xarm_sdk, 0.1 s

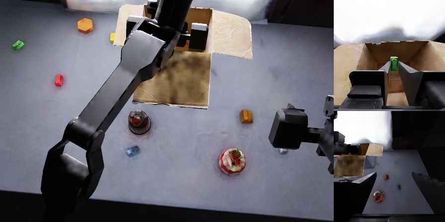R 352 -247 286, 78 1 -63, 0 -100 -2, 85. L 608 31 160, 76 -5 -64, -6 -100 0, 13. Camera 148 -1 747, 37 3 -93, 9 -100 0
right.set_servo_cartesian([352.0, -246.6, 286.4, -177.8, -51.1, -1.9])
right.set_gripper_position(841)
left.set_servo_cartesian([608.1, 31.0, 160.5, -179.7, -49.8, -3.8])
left.set_gripper_position(131)

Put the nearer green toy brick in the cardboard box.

right.set_servo_cartesian([352.0, -246.7, 286.4, -177.8, -51.0, -2.0])
right.set_gripper_position(850)
left.set_servo_cartesian([607.2, 30.3, 161.0, -179.9, -49.9, -3.7])
left.set_gripper_position(450)
